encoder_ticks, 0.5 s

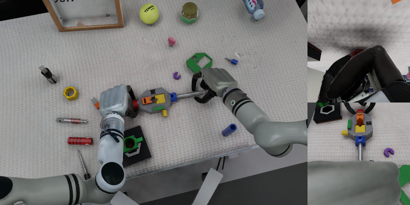R joints 45 -93 14 -97 -23 61 -36, 402 -129 19, -5 71 -71, 100 -2 -8, 20, tips -15 98 107, -32 116 133, -29 87 77, -41 86 60, -60 81 54. L joints -51 -109 -19 -88 23 66 44, 410 59 15, 0 -71 -71, 100 -1 0, 28, tips 16 94 111, 42 117 138, 36 84 80, 49 85 63, 64 81 53. Camera 154 62 770, 31 -8 -95, -22 -98 0
2564,987,2213,947,1789,2743,1633,20,-15,98,107,-32,116,133,-29,87,77,-41,86,60,-60,81,54,1468,808,1826,1052,2306,2799,2553,28,16,94,111,42,117,138,36,84,80,49,85,63,64,81,53

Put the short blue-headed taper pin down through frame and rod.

2541,1030,2250,858,1811,2903,1620,29,-16,98,108,-32,117,133,-29,87,77,-41,86,60,-60,81,54,1468,808,1826,1052,2306,2799,2553,0,17,94,112,41,116,138,36,84,80,49,85,63,64,81,53
